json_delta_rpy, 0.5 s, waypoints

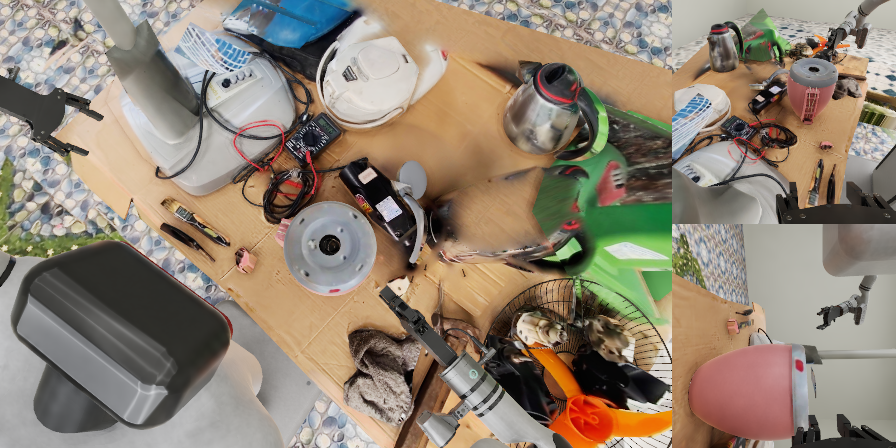R 263 -186 214, 23 97 -8, 1 8 100, 27. L 199 361 285, 24 -66 -71, -94 -34 0, 59. Camera 158 -155 960, 20 14 -97, 57 -83 0

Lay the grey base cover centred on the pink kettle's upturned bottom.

{"done": true}
